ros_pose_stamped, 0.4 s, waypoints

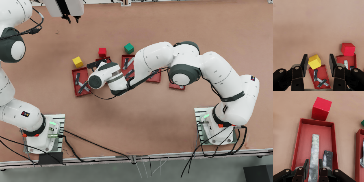R 348 159 33, 59 -1 -81, 21 -96 17, 25. L 603 322 250, 0 0 -100, -2 -100 0, 45. Camera -308 -25 1214, 40 -2 -92, -5 -100 0
right_pose: {position: {x: 0.3476, y: 0.1585, z: 0.0326}, orientation: {x: 0.942, y: 0.126, z: 0.306, w: 0.048}}
right_gripper: {position: 0.0251}
left_pose: {position: {x: 0.6029, y: 0.3223, z: 0.2498}, orientation: {x: -1.000, y: 0.009, z: -0.002, w: 0.001}}
left_gripper: {position: 0.0446}

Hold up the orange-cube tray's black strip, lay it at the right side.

right_pose: {position: {x: 0.3467, y: 0.1073, z: 0.1013}, orientation: {x: 0.956, y: 0.129, z: 0.258, w: 0.045}}
right_gripper: {position: 0.0268}
left_pose: {position: {x: 0.6011, y: 0.3224, z: 0.2488}, orientation: {x: -1.000, y: 0.009, z: 0.000, w: 0.002}}
left_gripper: {position: 0.0450}
